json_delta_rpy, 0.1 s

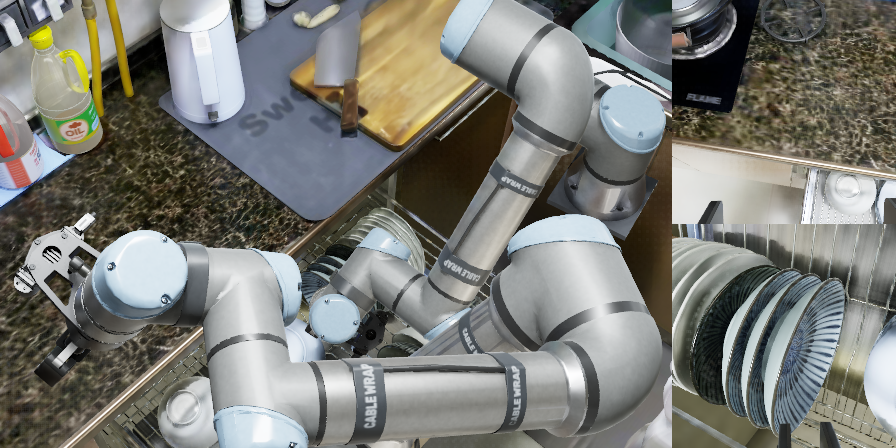R 329 34 -78, 36 -48 -80, 8 87 -48, 19. L 375 483 420, 49 1 -87, 1 -100 -1, 88. Camera -149 730 1337, 32 -49 -81, -83 -55 0

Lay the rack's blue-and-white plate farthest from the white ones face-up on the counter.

{"right": {"position": {"x": -0.5, "y": -0.1, "z": 0.4}, "rotation": {"roll": 0.1, "pitch": 0.0, "yaw": 0.2}}}
